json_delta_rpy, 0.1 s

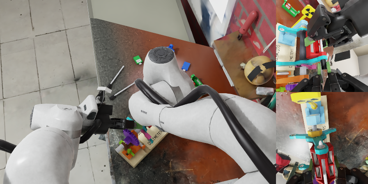R 483 -119 193, -2 2 -100, -85 -53 0, 45. L 447 -52 224, -10 -90 -43, -50 -33 80, 13. Camera 2 62 1208, 50 -13 -86, -25 -97 0

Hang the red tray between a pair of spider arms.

{"right": {"grip": 0.06}, "left": {"grip": 0.00}}
